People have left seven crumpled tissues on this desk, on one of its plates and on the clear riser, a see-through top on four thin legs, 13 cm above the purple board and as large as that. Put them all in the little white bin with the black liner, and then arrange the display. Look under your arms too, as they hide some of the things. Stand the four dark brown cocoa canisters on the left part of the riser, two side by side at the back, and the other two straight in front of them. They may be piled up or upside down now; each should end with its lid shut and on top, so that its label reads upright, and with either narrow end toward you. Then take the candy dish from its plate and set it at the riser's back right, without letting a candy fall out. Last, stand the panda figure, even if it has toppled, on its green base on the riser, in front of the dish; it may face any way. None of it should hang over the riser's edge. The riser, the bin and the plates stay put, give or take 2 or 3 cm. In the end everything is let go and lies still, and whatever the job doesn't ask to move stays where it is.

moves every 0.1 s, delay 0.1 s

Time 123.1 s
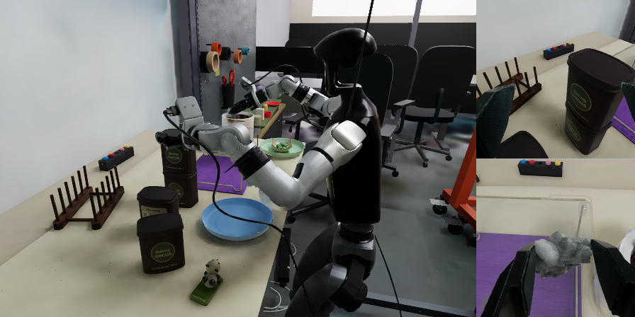C522 R493578553412545517520502598045e574569533 L457566446442520579581500559085e521581395

R507496538500511500490
R508496547500513499490
R507498534500510499490
R509502535501510498490
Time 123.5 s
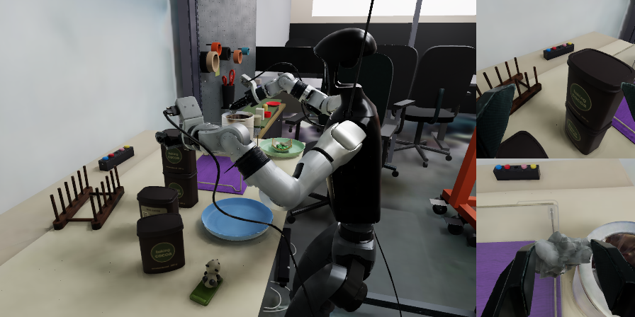C522 R495578564415546525530502596045e572567533 L457566446442520579581500559085e521581395

R510503538501511497490
R510502539501512496490
R509506534500511496490
R509510529500509496490
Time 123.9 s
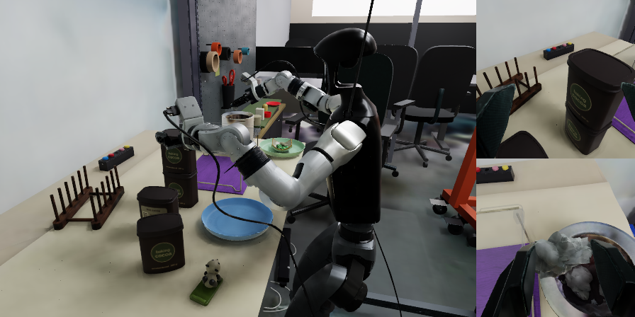C522 R497578576420549536542500591045e569563532 L457566446442520579581500559085e521581395

R508510525501508497490
R507506518501506498490
R505506511501504499490
R503506508
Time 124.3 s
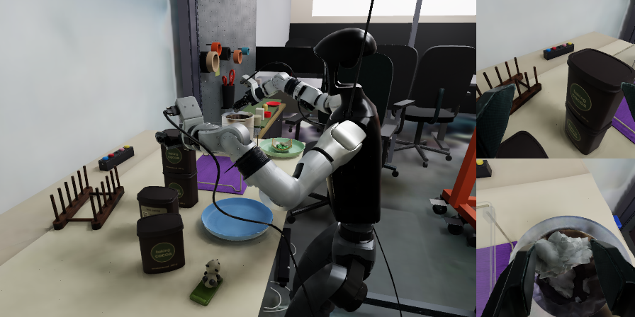C522 R499582582424551541548499588045e566563532 L457566446442520579581500559085e521581395

R502507506
R503507506501502499490
R503507505
R502507504
